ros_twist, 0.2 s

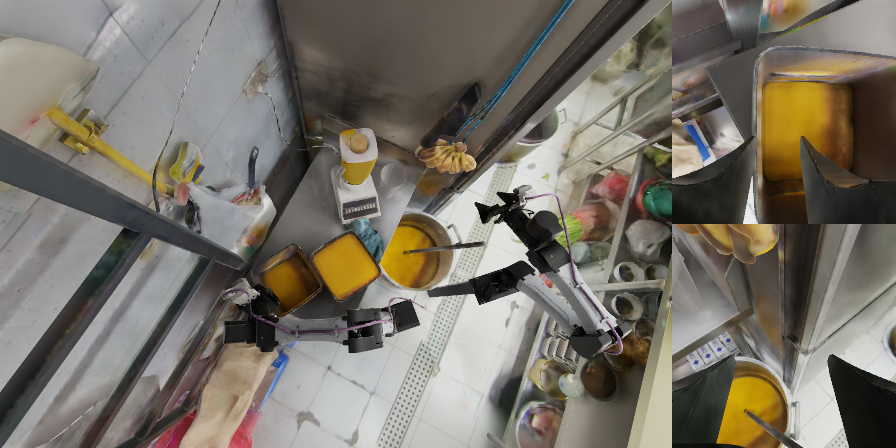R 273 -194 213, 96 12 -25, 12 -99 0, 83. L 210 601 157, 76 8 -64, 29 -93 23, 38. Camera 98 386 1156, 25 -7 -96, -30 -95 -1

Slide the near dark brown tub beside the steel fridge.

right_twist: {linear: {x: 0.000, y: 0.000, z: 0.000}, angular: {x: 0.00, y: 0.00, z: 0.00}}
right_gripper: {position: 0.084}
left_twist: {linear: {x: -0.035, y: -0.099, z: 0.047}, angular: {x: 0.02, y: 0.14, z: -0.01}}
left_gripper: {position: 0.039}
